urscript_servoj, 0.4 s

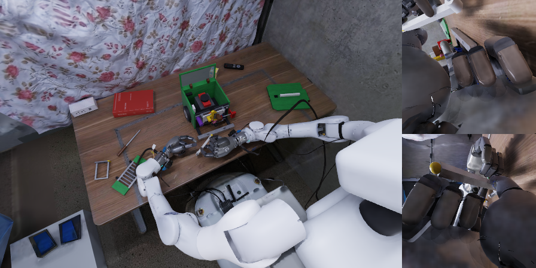R joints -27 -37 -74 -84 -119 -15 -47, 427 135 72, 75 63 -23, 42 -71 -57, 10, tips -57 -152 228, -58 -171 226, -25 -142 141, -5 -144 132, 11 -151 128. L joints 43 35 19 -55 -27 -23 -62, 460 158 86, -49 -87 -4, 70 -37 -61, 24, tips -70 147 215, -70 182 219, -35 149 126, -22 154 116, -3 163 109. Camera 30 341 963, 46 -23 -86, -45 -89 0
servoj([-0.4701, -0.6458, -1.2927, -1.4639, -2.0784, -0.2701, -0.8171]) # right
rq_move(228) # right
set_thumb([-0.057, -0.152, 0.228]) # right
set_index([-0.058, -0.171, 0.226]) # right
set_middle([-0.025, -0.142, 0.141]) # right
set_ring([-0.005, -0.144, 0.132]) # right
set_little([0.011, -0.151, 0.128]) # right
servoj([0.7426, 0.6134, 0.3392, -0.9594, -0.4721, -0.4055, -1.0743]) # left
rq_move(190) # left
set_thumb([-0.070, 0.147, 0.215]) # left
set_index([-0.070, 0.182, 0.219]) # left
set_middle([-0.035, 0.149, 0.126]) # left
set_ring([-0.022, 0.154, 0.116]) # left
set_little([-0.003, 0.163, 0.109]) # left

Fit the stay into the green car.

servoj([-0.4983, -0.6642, -1.2869, -1.4983, -2.0478, -0.2782, -0.7732]) # right
rq_move(255) # right
servoj([0.7389, 0.6142, 0.3413, -0.9693, -0.4738, -0.3972, -1.0816]) # left
rq_move(183) # left
set_index([-0.069, 0.181, 0.218]) # left
